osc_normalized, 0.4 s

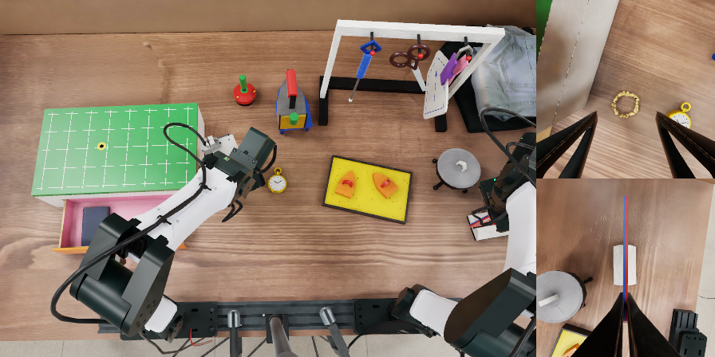R 202 -452 130, -1 -43 -90, -99 -14 8, 5. L 304 112 67, 33 12 -94, 36 -93 0, 75. Camera 25 35 903, 32 0 -95, -2 -100 0

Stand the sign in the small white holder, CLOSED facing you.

[0.001, 0.003, -0.001, 0.000, -0.006, 0.003, 1.00, 0.000, 0.000, 0.000, 0.000, 0.000, 0.000, -0.58]
